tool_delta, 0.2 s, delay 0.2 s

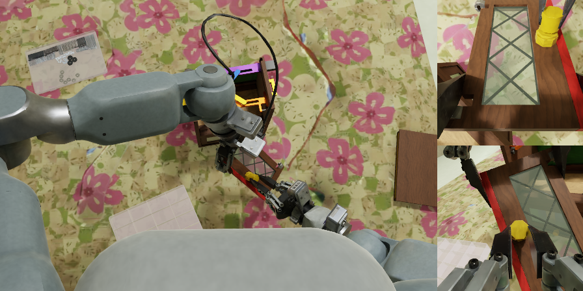R 91 991 177, -72 35 60, 69 23 69, 17. L 58 988 232, 25 95 -19, -52 -3 -86, 97. Camera 1200, 0 97 26, 100 0 0

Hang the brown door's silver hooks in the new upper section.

R498500499500499500483 L500500500501499500504
